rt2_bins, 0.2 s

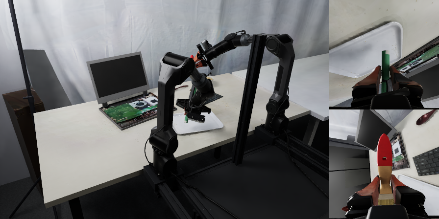R 393 -89 261, 39 74 -54, -4 -58 -82, 25. L 216 46 86, 59 -4 -81, 48 83 30, 18. Camera -639 630 665, 78 -41 -48, -47 -88 0

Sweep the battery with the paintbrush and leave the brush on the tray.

0 129 139 112 128 129 129 255 128 128 128 128 128 128 255
